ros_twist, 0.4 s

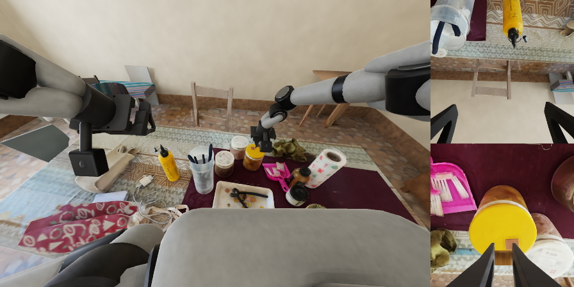R 503 -143 177, 1 0 -100, 11 99 0, 17. L 314 254 443, 55 -5 -84, 5 100 -3, 89. Base. Camera 63 59 649, 69 0 -72, 1 -100 0

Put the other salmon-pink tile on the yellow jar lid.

right_twist: {linear: {x: 0.040, y: -0.033, z: -0.028}, angular: {x: -0.01, y: 0.00, z: 0.19}}
right_gripper: {position: 0.013}
left_twist: {linear: {x: 0.000, y: 0.000, z: 0.000}, angular: {x: 0.00, y: 0.00, z: 0.00}}
left_gripper: {position: 0.089}
cmd_vel: {linear: {x: 0.000, y: 0.000}, angular: {z: 0.000}}
